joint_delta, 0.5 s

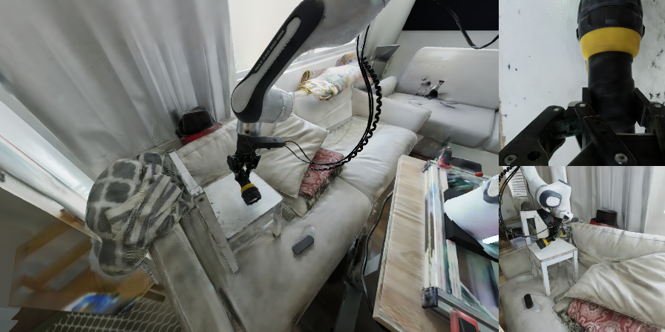R joints -2 48 15 -101 25 144 2, 617 199 376, -8 42 -90, 28 88 39, 43. Camera 320 486 827, 48 -54 -69, -78 -62 -6

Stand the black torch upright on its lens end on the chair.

R426451619381506693254461
